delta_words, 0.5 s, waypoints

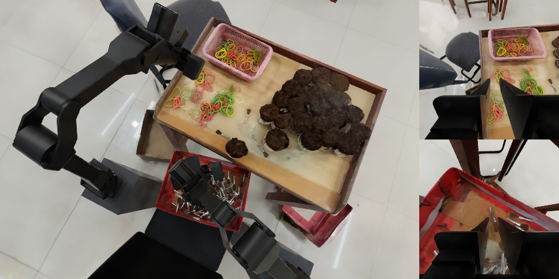R -33 891 102, -2 89 45, 96 -10 24, 15. L -73 614 418, 33 80 50, 84 -1 -54, 17. Camera 921, 1 97 24, 100 -1 0

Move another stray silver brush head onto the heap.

R right 1 down 16 away 8 tipaway 0 close 1 L right 0 tipaway 0 open 1
